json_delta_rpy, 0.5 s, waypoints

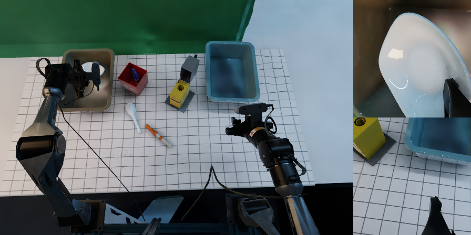R 292 -264 207, 63 8 -77, 12 -99 0, 39. L 517 328 96, 39 3 -92, -92 -4 -39, 6. Camera 73 -32 878, 33 -2 -94, -3 -100 1

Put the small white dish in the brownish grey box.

{"right": {"position": {"x": 0.1, "y": 0.7, "z": -0.1}, "rotation": {"roll": 0.0, "pitch": -0.5, "yaw": -0.1}}, "left": {"position": {"x": 3.4, "y": 1.6, "z": -32.5}, "rotation": {"roll": -0.4, "pitch": -1.9, "yaw": 0.3}, "grip": 0.00}}
